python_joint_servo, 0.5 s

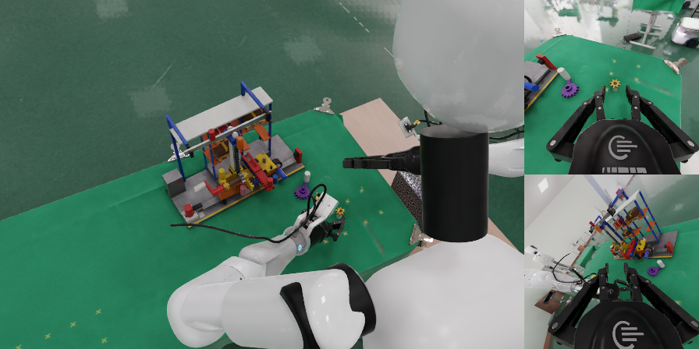R joints 44 -30 -59 58 -3 -62 0, 409 -142 246, 53 81 -24, 50 -53 -68, 35. L joints -57 65 86 -70 31 6 21, 374 -111 56, 35 -75 -57, -91 -42 0, 47. Camera -133 351 1196, 52 -24 -82, -42 -91 0
right.servo_j([0.776, -0.524, -1.025, 1.012, -0.045, -1.083, 0.006])
right.gripper.move(0.035)
left.servo_j([-0.995, 1.127, 1.504, -1.215, 0.544, 0.098, 0.359])
left.gripper.move(0.047)

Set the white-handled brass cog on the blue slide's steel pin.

right.servo_j([0.774, -0.522, -1.022, 1.009, -0.043, -1.086, 0.009])
right.gripper.move(0.036)
left.servo_j([-0.913, 1.234, 1.447, -1.168, 0.562, -0.017, 0.382])
